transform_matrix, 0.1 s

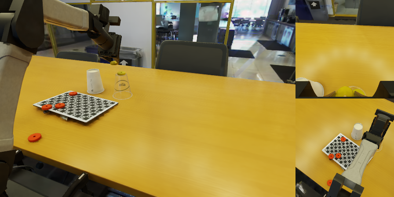R 593 75 172, 83 13 -54, 13 -99 -2, 35. Camera -82 -365 377, 83 34 -45, 38 -93 0
matrix: 0.534 0.133 0.835 0.593 0.051 -0.991 0.125 0.075 0.844 -0.024 -0.536 0.172; gripper: 0.035

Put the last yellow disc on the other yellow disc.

matrix: 0.560 0.076 0.825 0.605 0.041 -0.997 0.064 0.046 0.828 -0.002 -0.561 0.158; gripper: 0.032
